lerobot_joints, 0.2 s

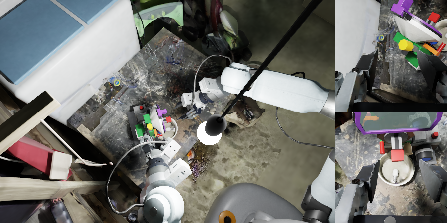R joints 97 54 -139 85 109 -24 -43, 599 -243 262, 45 46 -77, 71 -70 -1, 49. L joints 100 70 -89 -81 -71 21 33, 621 -95 369, 54 -54 -64, -75 4 -66, 49. Camera 483 17 1099, 17 -28 -94, -85 -53 0
{"right_j1.pos": 97.1, "right_j2.pos": 54.0, "right_j3.pos": -139.0, "right_j4.pos": 84.9, "right_j5.pos": 109.2, "right_j6.pos": -24.4, "right_j7.pos": -42.6, "right_grip.pos": 53, "left_j1.pos": 99.9, "left_j2.pos": 69.5, "left_j3.pos": -88.6, "left_j4.pos": -81.4, "left_j5.pos": -70.8, "left_j6.pos": 20.6, "left_j7.pos": 32.9, "left_grip.pos": 54}

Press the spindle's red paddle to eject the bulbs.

{"right_j1.pos": 98.2, "right_j2.pos": 54.8, "right_j3.pos": -140.3, "right_j4.pos": 84.8, "right_j5.pos": 109.6, "right_j6.pos": -23.8, "right_j7.pos": -43.3, "right_grip.pos": 54, "left_j1.pos": 99.8, "left_j2.pos": 69.6, "left_j3.pos": -88.4, "left_j4.pos": -81.5, "left_j5.pos": -70.8, "left_j6.pos": 20.5, "left_j7.pos": 32.9, "left_grip.pos": 55}
